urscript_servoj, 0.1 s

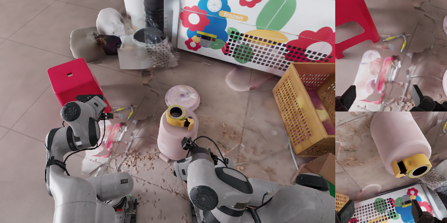R joints 74 -80 17 -152 -30 75 -78, 138 -153 511, 71 -15 -69, 45 85 27, 89. L joints 9 -64 3 -163 -1 127 10, 345 321 402, 47 2 -88, 3 -100 -1, 89. Camera -186 2 1274, 54 -3 -84, -3 -100 2
servoj([1.2991, -1.3951, 0.3036, -2.6529, -0.5307, 1.3145, -1.3532]) # right
rq_move(0) # right
servoj([0.1580, -1.1175, 0.0594, -2.8492, -0.0248, 2.2117, 0.1724]) # left
rq_move(0) # left

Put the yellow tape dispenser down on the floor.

servoj([1.0492, -1.1952, 0.2672, -2.5652, -0.3919, 1.4053, -1.0229]) # right
